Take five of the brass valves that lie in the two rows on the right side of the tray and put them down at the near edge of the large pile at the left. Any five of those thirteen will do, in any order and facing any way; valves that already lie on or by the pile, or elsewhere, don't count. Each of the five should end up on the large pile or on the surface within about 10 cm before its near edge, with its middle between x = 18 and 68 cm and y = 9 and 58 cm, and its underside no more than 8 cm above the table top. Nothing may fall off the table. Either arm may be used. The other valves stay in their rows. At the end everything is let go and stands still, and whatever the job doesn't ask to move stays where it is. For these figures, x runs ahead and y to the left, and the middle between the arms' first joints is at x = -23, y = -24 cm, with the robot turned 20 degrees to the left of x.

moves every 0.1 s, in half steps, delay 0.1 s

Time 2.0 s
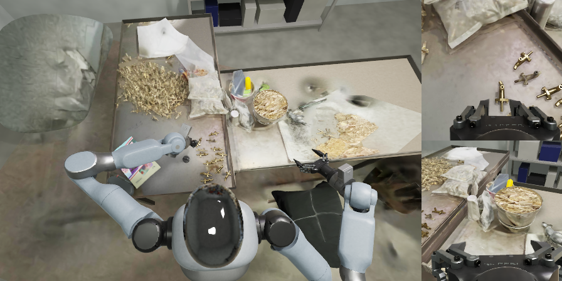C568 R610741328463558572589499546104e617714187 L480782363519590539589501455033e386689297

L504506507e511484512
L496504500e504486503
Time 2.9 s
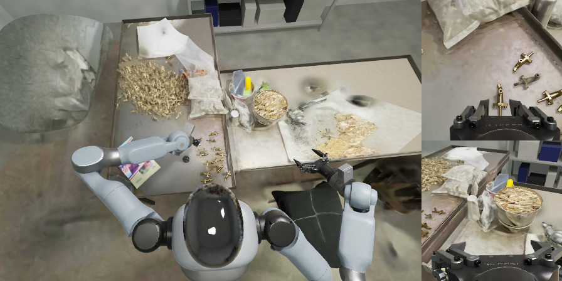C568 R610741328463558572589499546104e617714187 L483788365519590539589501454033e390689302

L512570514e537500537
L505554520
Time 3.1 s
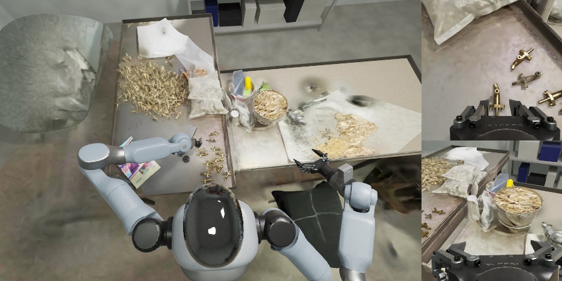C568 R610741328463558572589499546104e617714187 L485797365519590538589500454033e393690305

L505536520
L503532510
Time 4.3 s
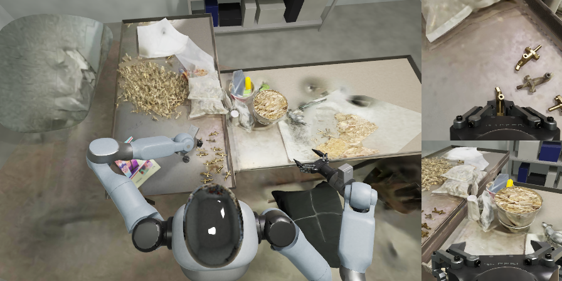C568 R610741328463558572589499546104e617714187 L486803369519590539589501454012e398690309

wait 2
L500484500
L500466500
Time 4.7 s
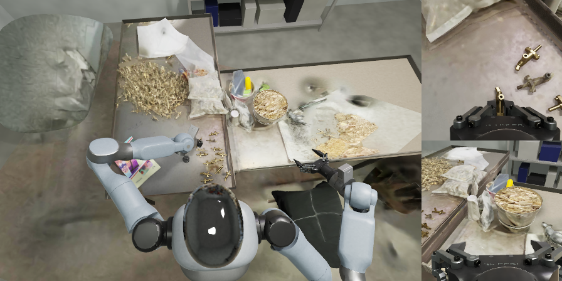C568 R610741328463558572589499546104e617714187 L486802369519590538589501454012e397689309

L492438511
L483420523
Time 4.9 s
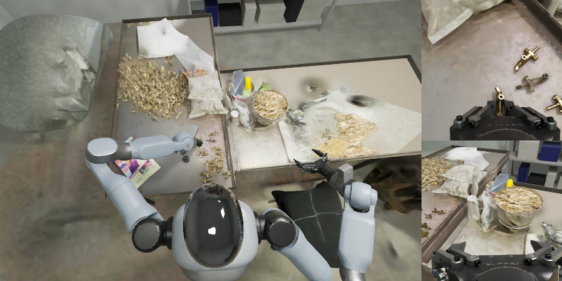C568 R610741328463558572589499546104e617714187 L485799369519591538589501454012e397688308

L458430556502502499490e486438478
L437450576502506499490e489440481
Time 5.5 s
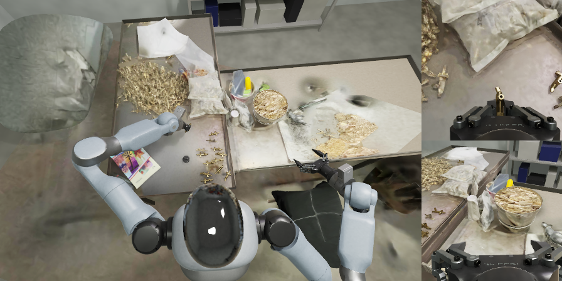C568 R610741328463558572589499546104e617714187 L467788391523590537585500448012e395676305

L439548564
L461556545
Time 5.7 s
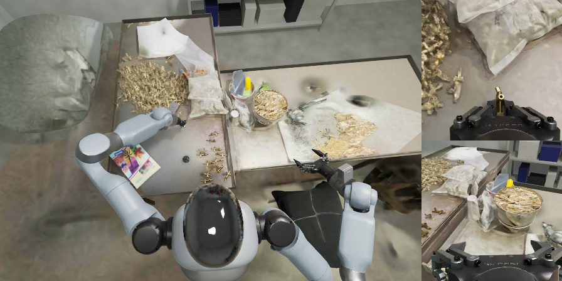C568 R610741328463558572589499546104e617714187 L460792399522590537585501447012e397677307

L486556512e527510524
L496540505e527496519
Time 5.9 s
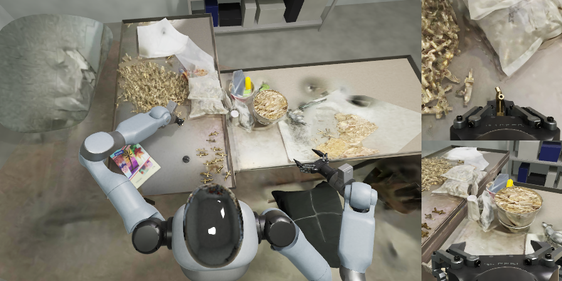C568 R610741328463558572589499546104e617714187 L458799399522591536585500447012e400678310

L498520505
L500514504
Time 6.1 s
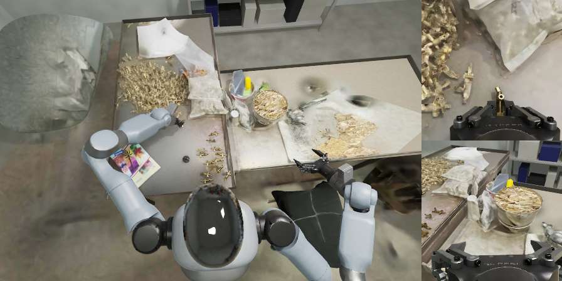C568 R610741328463558572589499546104e617714187 L458801400522590537585501447012e401678311

L500512500502500499518
L502508499500500500518e517486509
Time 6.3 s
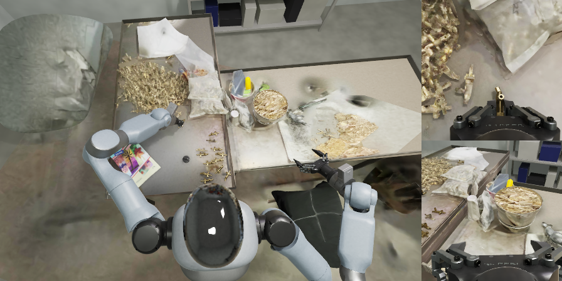C568 R610741328463558572589499546104e617714187 L458801400522590537585501447013e402678311

L502502499500500500515e517484509
L501498502501500502505
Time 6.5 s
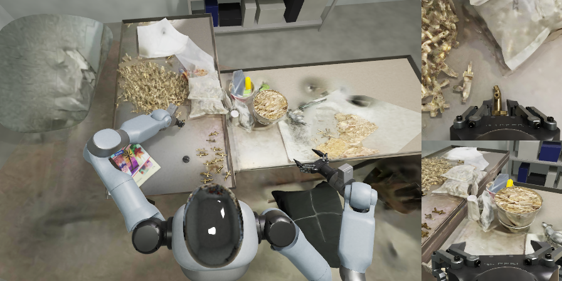C568 R610741328463558572589499546104e617714187 L458803400522590537585501447028e403677312

hold
hold
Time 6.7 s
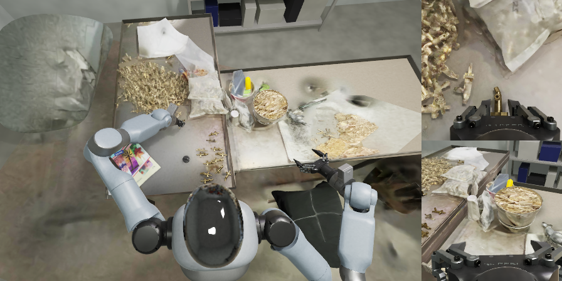C568 R610741328463558572589499546104e617714187 L458802400522590537585501448029e404676312

hold
hold
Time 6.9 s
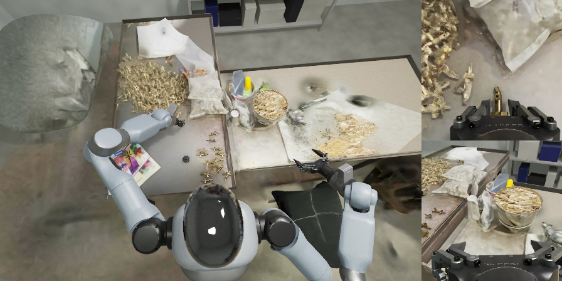C568 R610741328463558572589499546104e617714187 L458802400522590537585501448029e404676312

L500482500
L500462500
L518436495500510500500
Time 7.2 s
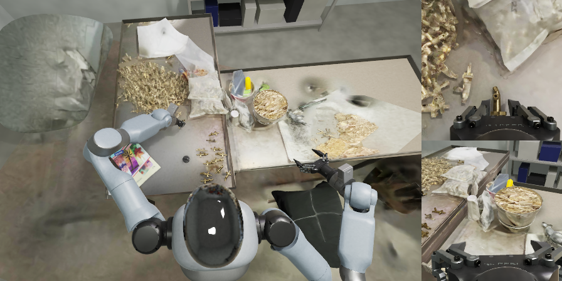C568 R610741328463558572589499546104e617714187 L458801400522590537585501447029e404675312

L535420485502518499500
L574436468502536499500e526436497
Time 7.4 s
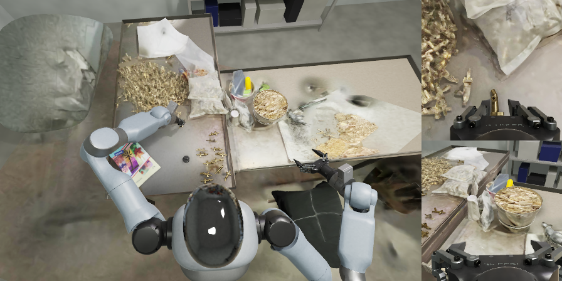C568 R610741328463558572589499546104e617714187 L462792399524590536582501442029e404669310

L602458450499550498500e545444511
L619484438498558501500
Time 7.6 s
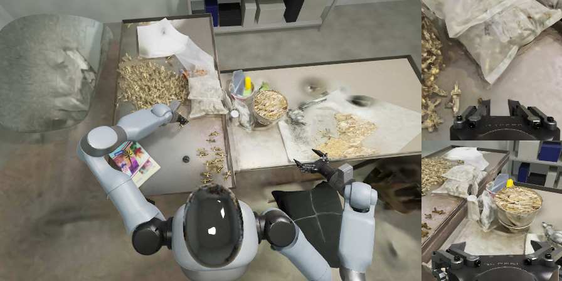C568 R610741328463558572589499546104e617714187 L473787393531590531570500428029e407664311

L615498440501558502500
L610508443500554500500
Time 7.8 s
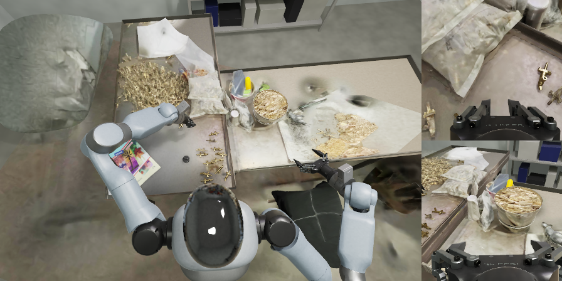C568 R610741328463558572589499546104e617714187 L481786389535590526558501418029e411662313

L603512447500550500500
L574518464500536500500
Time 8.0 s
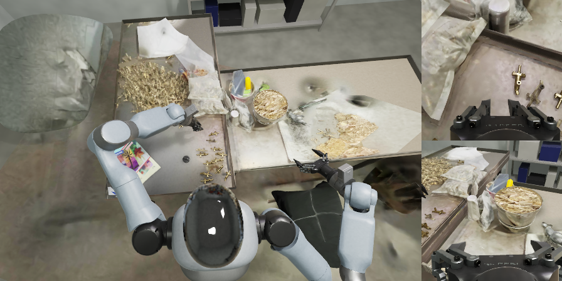C568 R610741328463558572589499546104e617714187 L495788381539590517537501407029e418662316

L550518479500524500500
L519512494500510500500
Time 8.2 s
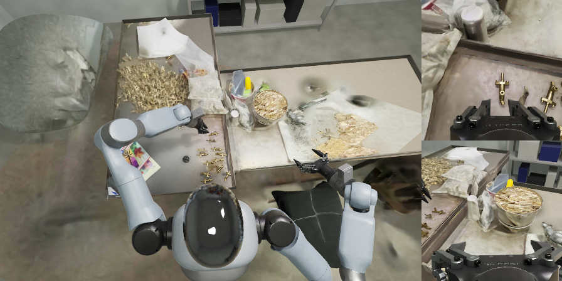C568 R610741328463558572589499546104e617714187 L500789379541590513528501404029e421663318

L506504499
hold
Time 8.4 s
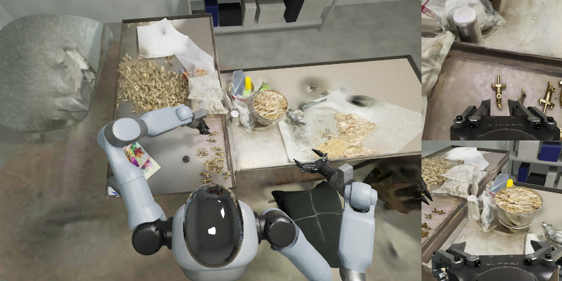C568 R610741328463558572589499546104e617714187 L501790378541590512527501404029e422663318

hold
L507516501
L514534501
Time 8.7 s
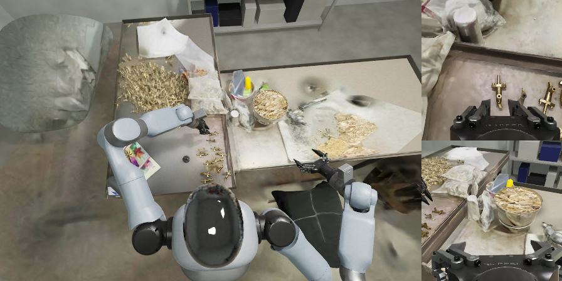C568 R610741328463558572589499546104e617714187 L502790379541590513527501404029e423664319

L522550502
L525554504
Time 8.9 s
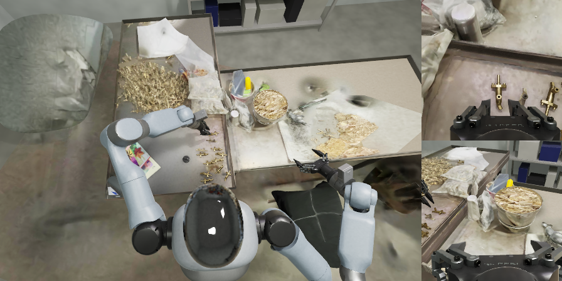C568 R610741328463558572589499546104e617714187 L503796379541590512527501404029e425667321

L522542506e503550514
L516530505e496544509
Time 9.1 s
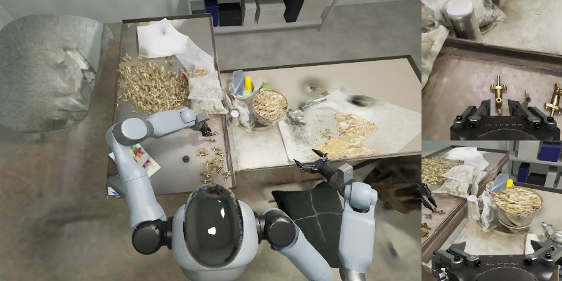C568 R610741328463558572589499546104e617714187 L506801379541590512526501403029e426672322

L508516507
L503512505
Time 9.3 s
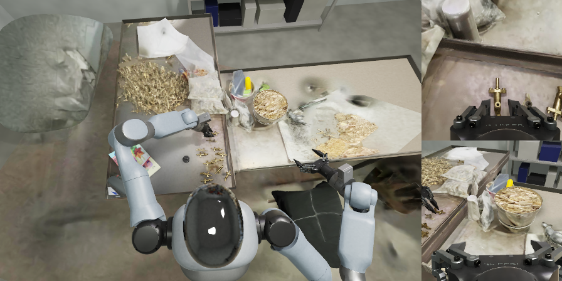C568 R610741328463558572589499546104e617714187 L507802379542590512527501404029e425675323

L502506503500500500471
L503502501500500500471
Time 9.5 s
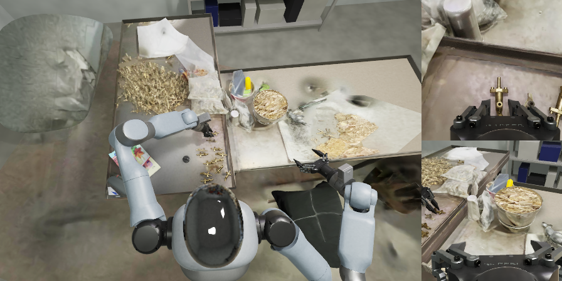C568 R610741328463558572589499546104e617714187 L507803380541590512527501404019e425675323

L503500501500500500481
L503500501500500500488
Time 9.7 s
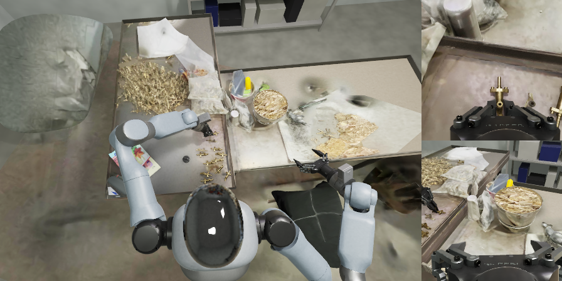C568 R610741328463558572589499546104e617714187 L507803380541590512527501404012e426676323

L503500501500500500488
L504500500500500500488
hold
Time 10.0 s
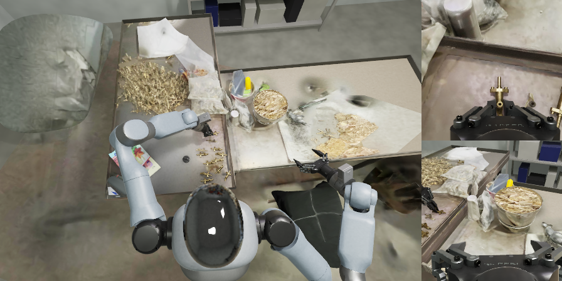C568 R610741328463558572589499546104e617714187 L507803380542590512527501404012e426676323

hold
hold
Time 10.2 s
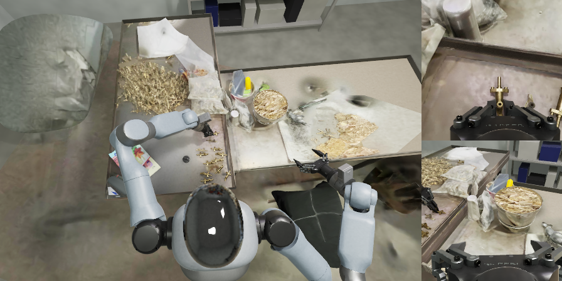C568 R610741328463558572589499546104e617714187 L507803380542590512527501404012e426676323

hold
L498480501
L498462501
L478436505500494500490
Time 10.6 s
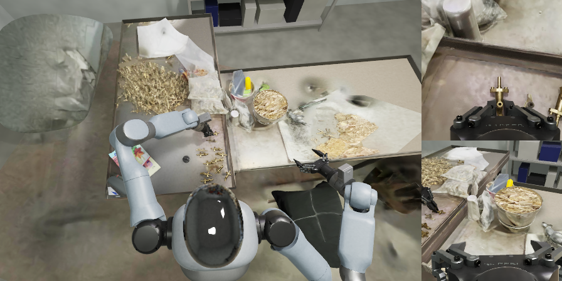C568 R610741328463558572589499546104e617714187 L507802380541590512527501404012e425674323

L457424508500488500490
L416438517500476500490
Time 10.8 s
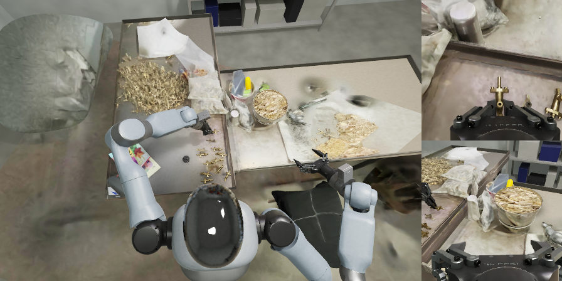C568 R610741328463558572589499546104e617714187 L503793381540590514531501405012e421669320

L388456521500468500490
L366480522500462500490
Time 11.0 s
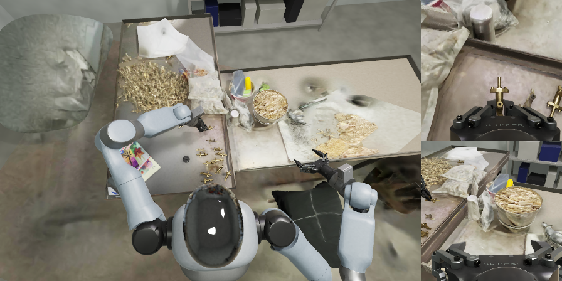C568 R610741328463558572589499546104e617714187 L492788384539590519542500409012e414666315

L366490522500462500490
L367500520500462500490
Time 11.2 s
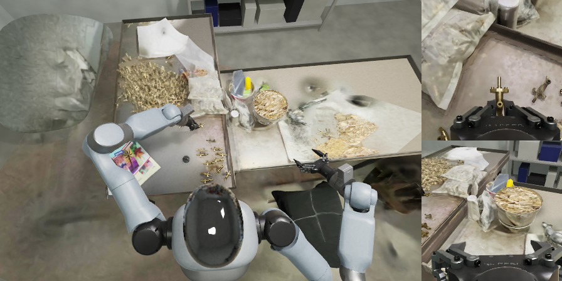C568 R610741328463558572589499546104e617714187 L478787386536590524554500416012e406665310

L368504521500462500490
L368518521500462500490
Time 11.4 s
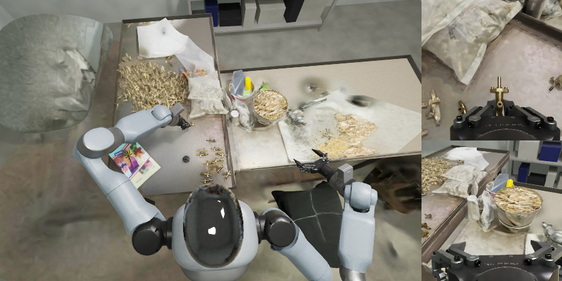C568 R610741328463558572589499546104e617714187 L468787388534590528563501422012e401665307

L371526524500464500490e468508475
L402546518498472501490e487514493
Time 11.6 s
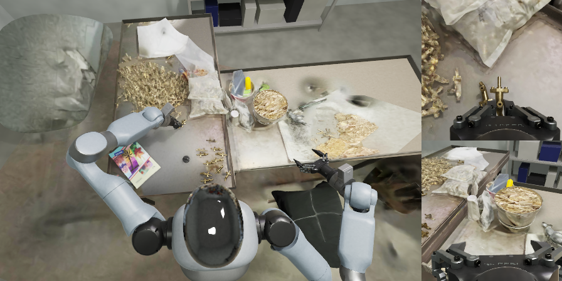C568 R610741328463558572589499546104e617714187 L455789391530590532573500431012e397666304

L432558513499482503490
L467552507501492502490
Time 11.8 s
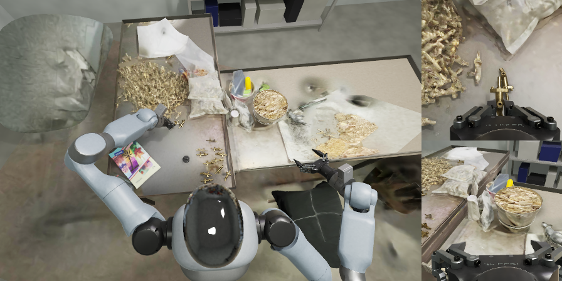C568 R610741328463558572589499546104e617714187 L446795393526590534579500439012e395669303

L482546501
L494528501
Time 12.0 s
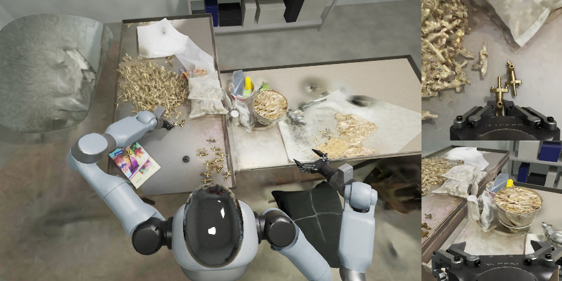C568 R610741328463558572589499546104e617714187 L444800393525590535580501440012e395671304

L498520501
L498510501502500499518
